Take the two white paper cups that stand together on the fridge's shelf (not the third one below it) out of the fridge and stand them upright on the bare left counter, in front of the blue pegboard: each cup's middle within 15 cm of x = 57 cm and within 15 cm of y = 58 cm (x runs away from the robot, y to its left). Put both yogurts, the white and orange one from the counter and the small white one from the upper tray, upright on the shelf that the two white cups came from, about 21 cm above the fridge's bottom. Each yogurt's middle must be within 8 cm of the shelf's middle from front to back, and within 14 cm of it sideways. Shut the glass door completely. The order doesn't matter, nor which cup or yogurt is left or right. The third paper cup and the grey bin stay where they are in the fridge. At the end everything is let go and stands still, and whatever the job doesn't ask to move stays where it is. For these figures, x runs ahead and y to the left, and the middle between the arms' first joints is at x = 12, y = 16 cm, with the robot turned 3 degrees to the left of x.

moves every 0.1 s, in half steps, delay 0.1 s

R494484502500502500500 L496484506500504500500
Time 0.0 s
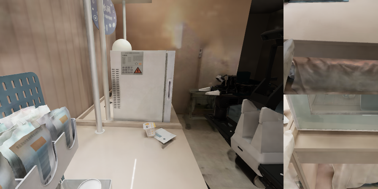C516 R603559469400510502502504600098 L603560302401512501501500600099

R490466504500506500500 L494468514502510502500
R472428517502512500500 L483432530502520502493
R457398529502520502500 L473406543502528502493
R439390542502520500500 L457392549502532502491
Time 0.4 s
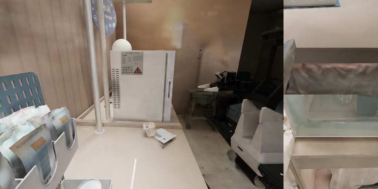C516 R600550470401510505506504600098 L601551306401511509509499600094

R432396568502528500500 L449390557502534502494
R426410572502518500500 L440398568502536502491
R426420590502518500500 L432404566502532502494
R437436622502526498500 L426416576502534500491
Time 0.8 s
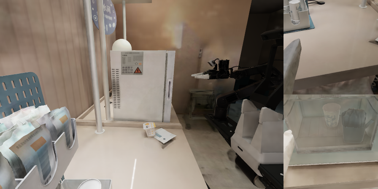C516 R586531480402509517517503598098 L591530317405509531531498595083

R441444622502520498500 L422422576502532502494
R455458631502520500500 L420436586502536502491
R463466633502516500500 L416444588502532500494
R480480641502518500500 L414458596502532500491
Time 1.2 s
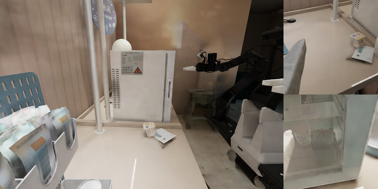C516 R575522503405510529529502596098 L576516332415507552552498586073

R492486642502516500500 L417466604502534502494
R502498642502516500500 L419484608502532502491
R508504642502514500500 L421494612502532502494
R483510636502510498500 L429508618502532500491
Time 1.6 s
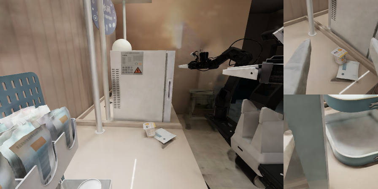C516 R573520529408509538538502593098 L560509351428505569569498573062

R459510631502510496500 L433518620502532500494
R421508606500504496500 L443530621502532502491
R394504583 L447540621502530502494
R377504561500494496500 L459552623500530500492
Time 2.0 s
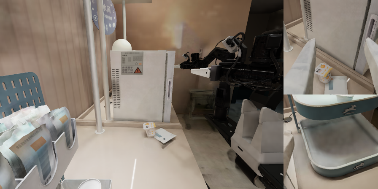C516 R560522554410511543543500590098 L545514376445502584584499555050

R373508553498494494500 L467558623500530502494
R371508541500492496500 L479566621502530502491
R369508535500492498500 L485574618502528500494
R385510525500492498500 L495576618502528500492
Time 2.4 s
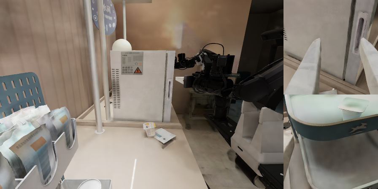C516 R539525562409514540540500592098 L540524396460501592592500540041

R400508519500492498500 L501572616502528500494
R434502514 L503548606502522500500
R458496509 L498524596502516500500
R482496504 L502504570502512500500
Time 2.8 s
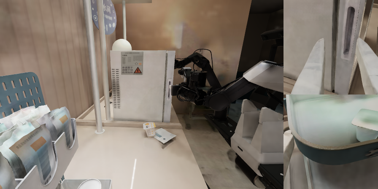C516 R522527565408516536536501593098 L538537416475501597597500525034

R494494502 L505496546502510502500
R500498502 L505496522
R502498504 L504498510
L506500506
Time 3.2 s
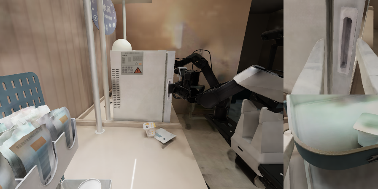C516 R520527565408515536536500593098 L538536424479500598598501521034

L506500506
L506500506
L508500506
L506500504
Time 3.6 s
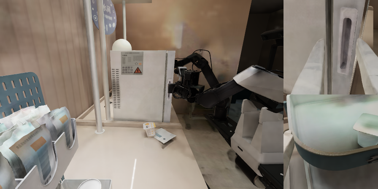C516 R520526565408515536536500593098 L538536424480500598598501520034

L504500502
hold
hold
R494506512500506500500 L506506514500498498500
R489510524500514500500 L513510526
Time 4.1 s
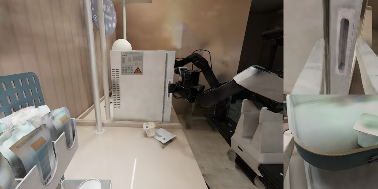C516 R520526566409515537538500593098 L539536425480500598598500520034

R475524549500528500500 L521520539500496500500
R462532565498540500500 L523522543
R458536563498538500500 L519516536500498500500
R459532555500534500500 L511506526
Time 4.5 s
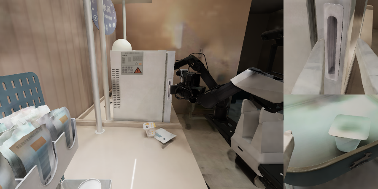C516 R516532579421516559560500580098 L543540432478501598598499522034

R471516537500524502500 L502498518
R479506521500512502500 L500498516
R490496508 L498502510
R498490502 L500502506
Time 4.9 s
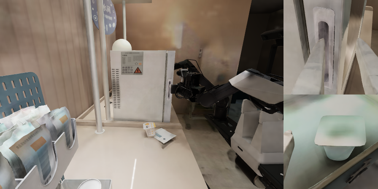C516 R512536585429517568569499572098 L544540435478500597597500522034

R500494498
hold
R500496498
R500496498
R500496498
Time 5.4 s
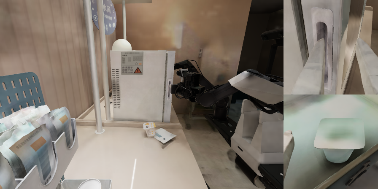C516 R512535585429516568569500572098 L544540435477500597597500523034

hold
hold
hold
hold
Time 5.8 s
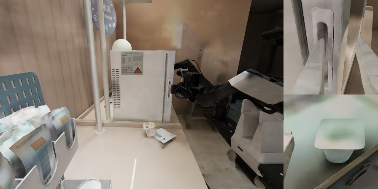C516 R512535585429516568569500572098 L544540435477500597597500523034

hold
R492506506
R486510510
R480522518
R477536523
R481532520
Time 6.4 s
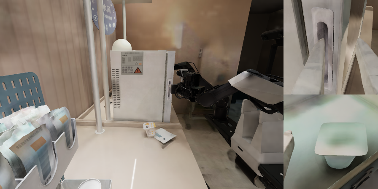C516 R508537587429515568569500572098 L544540435477500597597500523034

R486522514
R494506508500500502460
R498498504502500502460
R500498502502500500460
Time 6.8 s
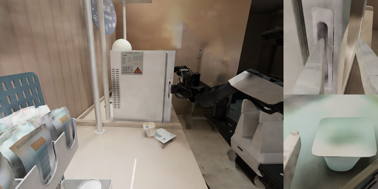C516 R507540589429516568569500572076 L544540435477500597597500523034

R500502502500500500460
R500502502500500500460
R500500502500500500460
R502482500502500502490
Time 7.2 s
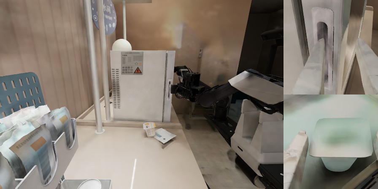C516 R507540589429516569569500572068 L544540435477500597597500523034

R506466496506500506490
R510442494510500510490
R514418490512500512490
R512422492510500512490
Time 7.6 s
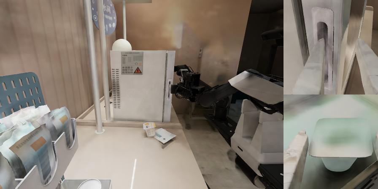C516 R507536588429513569569500572068 L544540435477500597597500523034

R510440492508500510490
R504470496504500506490
R502486500
R502494500
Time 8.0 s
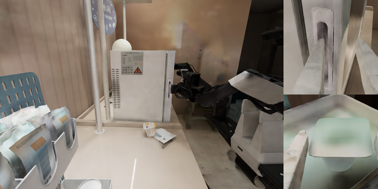C516 R509527587428506569569500572068 L544540435477500597597500523034

R502494500
R502492500
R502490500
R502490500
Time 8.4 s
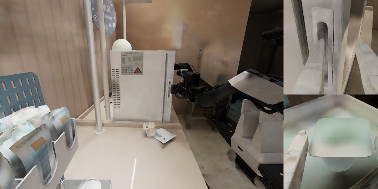C516 R509527587428507569569500572068 L544540435477500597597500523034

R500494500
R500494500
hold
R500504500
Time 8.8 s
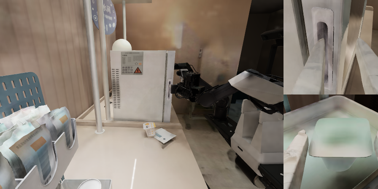C516 R509526587428505569569500572068 L544540435477500597597500523034

R500504500
R512490494500496498490 L500500502
R524474487500492498490 L500500504
R555436477502486500490 L500500506
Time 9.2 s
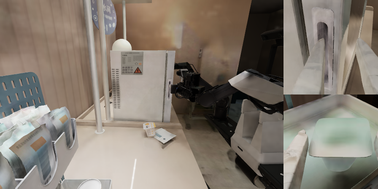C516 R509526585425508566566501575068 L543540436477500597597500523034

R581406470502482502490 L500502508
R599390463502480502490 L500502508
R601390457502480500490 L502500508
R597402452500484498490 L502500508
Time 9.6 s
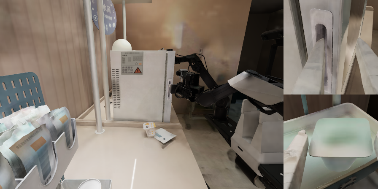C516 R523509578417506555555501583068 L543540437477500597597500523034

R593410448500488498490 L502498508
R589410440502492500490 L502500508
R588406436502496502490 L502502506
R584408430 L502502504
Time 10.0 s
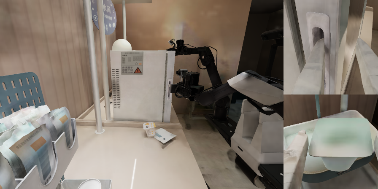C516 R540492567412507547547501588068 L544540438477500597597500523034

R582410426
R556418409502498502490
R533426391504494502490
R487456378502490500490
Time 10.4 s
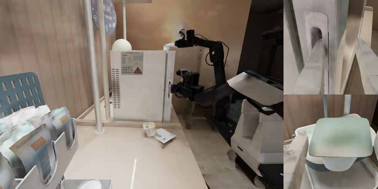C516 R553476552412507546546501589068 L544540439477500597597500523034

R453480375500490500490
R431500372500486498490
R427510372498484496490
R427508372500484496490
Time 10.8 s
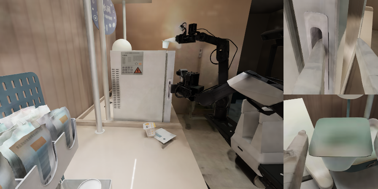C516 R545471528409506541541501591068 L544540439477500597597500523034

R429504372500484498490
R437504386500486498490
R444506401500488498490
R454522425498490492490
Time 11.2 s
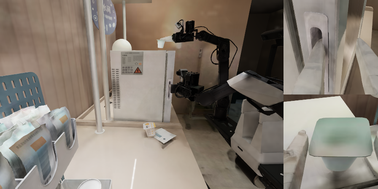C516 R533471505406507533533500594068 L544540439477500597597500523034

R462536439496490486490
R475534461496494488490
R481528472498494490490
R492518488500498494531
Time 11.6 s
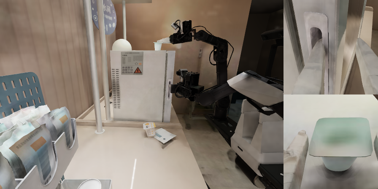C516 R526477494405515527528500596068 L544540439477500597597500523034

R496510496500500498531
R496506498500500500525
R498508498500500498506
R498508498
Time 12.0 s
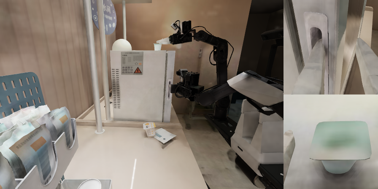C516 R526477494405515527527500596097 L544540439477500597597500523034

R498508500
R498506500
R498506500
R498504500
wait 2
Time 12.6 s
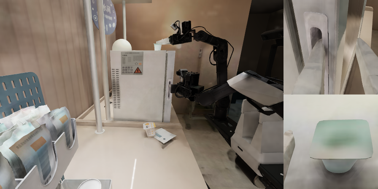C516 R526478494405515527528500596097 L544540439477500597597500523034

hold
R516494496 L508500500
R534490491 L516500502
R575476478 L536498501
R609466469 L554490499
R631464463500494504487 L572488500
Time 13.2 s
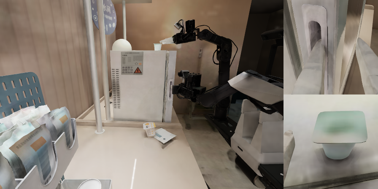C516 R535476491405516527528500596097 L547542439476501597597499524034

R637470463500490506487 L580488502
R635492465500488506480 L572490504
R633504465500490506487 L560490502
R633518465500490504481 L536492499
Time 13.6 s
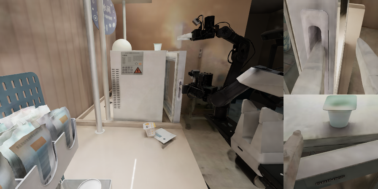C516 R560472484403512521521501598076 L560541439477501597597500523034

R633524463500488504487 L522492499
R631540463500490504481 L505492478502502502494
R627548467500492504486 L499492456502506502494
R621562461500486504481 L457492453500512500477
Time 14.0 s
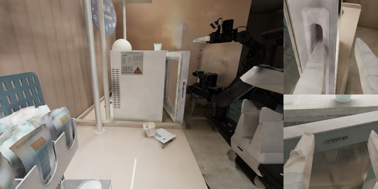C516 R586476477401508514515502599052 L565542438479501598598500521031

R617570463502488506487 L411490458502512500480
R609584465502490504481 L394492485502506500481
R603590465500490504486 L406504510500506500491
R591602466500490504481 L463504541500508500500
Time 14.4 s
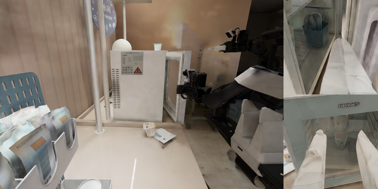C516 R608490469400504505505501600027 L551540433487500599599501513000

R583608466502490506487 L501500556
R563602472502492504489 L537496549
R547590477502492504494 L553494535
R528564483500494502492 L552496515
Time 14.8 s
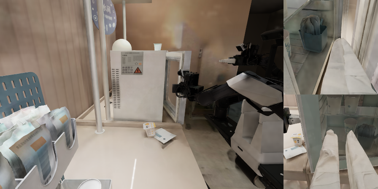C516 R623508463400500498498501600006 L551541441489501599599500511000

R516546490 L556490505
R506522496 L576488512502506500500
R502510498 L593490520502510500500
L615490529502518500500
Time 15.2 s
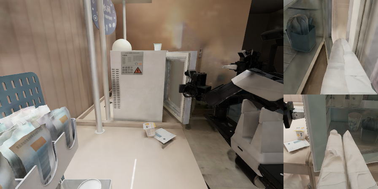C516 R626516461400500496496500600000 L562541444490501600600500510000

L627492533502522500500
L629490541502526500500
L623490547502530500500
L615492557502534502500
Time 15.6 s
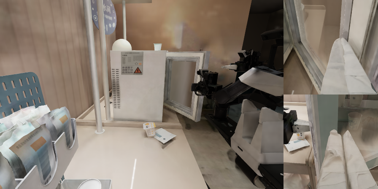C516 R626516461400500496496500600000 L585541451505500600600500495000

L608498565500536500500
L596504566498534500500
L584502564500532500500
L555498545502524500500
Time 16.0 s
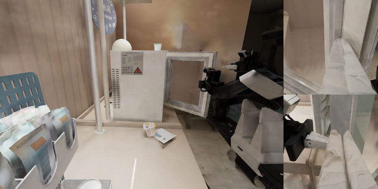C516 R626516461400500496496500600000 L605540463528501596596500472000

L533498529502514500500
L514498514500506500500
L504496504
L500496498
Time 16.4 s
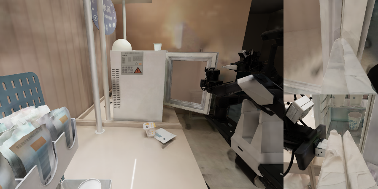C516 R626516461400500496496500600000 L612540469537501593593500463000

hold
L498496498
L498496498
hold
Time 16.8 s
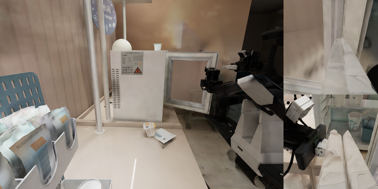C516 R626516461400500496496500600000 L612540469537501593593500463000

hold
L488496484500496500514
L477494471498494500507
R484502506502504500500 L448482435496484500514
R466504513502510500500 L426472410496476502509
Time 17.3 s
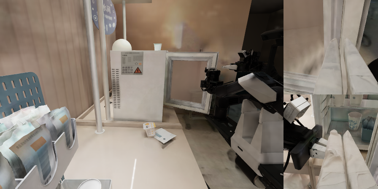C516 R626516461400500496496500600000 L609541463534503594594499466011

R438504518500510500500 L413466390494472502521
R418504520500506498500 L413468386492472500515
R433508526500508496500 L413474386492472500522
R459508531500512496500 L413476386492472500515
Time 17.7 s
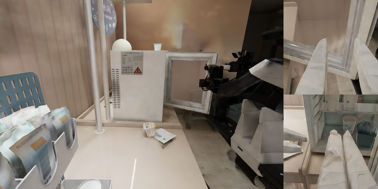C516 R615517464400499501501500600000 L594536445519507598598498482033

R489502534500516500500 L411476386492472500522
R503498534500516500500 L411474384492472502515
R511498532502516500500 L413474384492472502522
R513496532502518500500 L413476384492470500515
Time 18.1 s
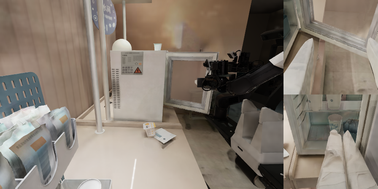C516 R613517471401500513513501599000 L577532423500513599600498500061

R517496536500520502500 L415476386492472500521
R519496534500518502500 L415476386492472500515
R521496533502518502500 L425478400494476500517
R521496533502518500500 L436480412494478500511
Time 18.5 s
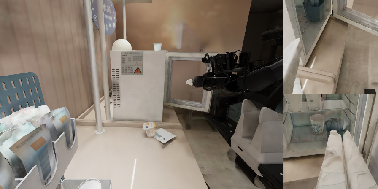C516 R616517479404500527527500596000 L561528402482518597598499518087

R521496533500518500500 L457486441496486500509
R523496531500516502500 L471488461498490502500
R525496531500516502500 L488492482
R525498531500518502500 L496496494
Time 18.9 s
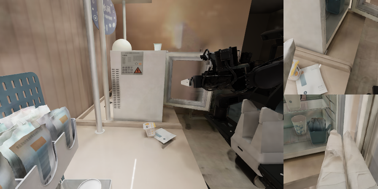C516 R620517486408500540540501592000 L553526391474521594596500527098

R514498520502510500500 L500496498
R504498506 L500496498
R483500472500480500500 L500496498
R469500445500462500500 L500496498
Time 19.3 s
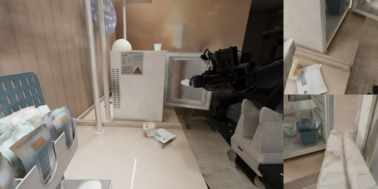C516 R622517488410500543543500590000 L553526391474521594596500527098

R460500433500456500500
R454500433500456500500
R429484456500470500516
R403470476500482500516
